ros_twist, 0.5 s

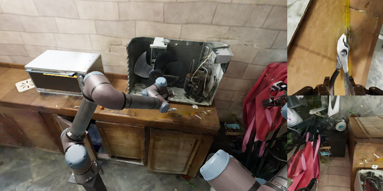R 371 -535 422, 49 -1 -87, -1 100 -2, 88. L 565 31 65, 6 -16 -99, -93 -36 0, 39. Camera -341 33 1069, 71 14 -69, 19 -98 0

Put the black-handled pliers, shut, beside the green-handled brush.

right_twist: {linear: {x: 0.000, y: 0.000, z: 0.000}, angular: {x: 0.00, y: 0.00, z: 0.00}}
right_gripper: {position: 0.088}
left_twist: {linear: {x: -0.048, y: 0.115, z: 0.089}, angular: {x: 0.00, y: 0.00, z: 0.55}}
left_gripper: {position: 0.000}
